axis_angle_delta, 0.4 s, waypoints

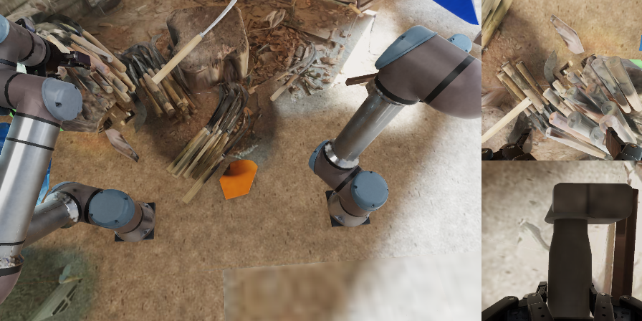R 473 -708 83, 20 5 -98, 95 22 21, 50. L 371 466 433, 48 1 -88, -1 100 0, 87. Camera -240 6 1077, 40 -1 -92, -7 -100 -1

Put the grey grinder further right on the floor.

right position: -0.1 -0.1 -3.1; rotation: -0.06 0.02 -1.00 0.4; gripper: 1.0
left position: 0.0 0.0 0.0; gripper: 8.8
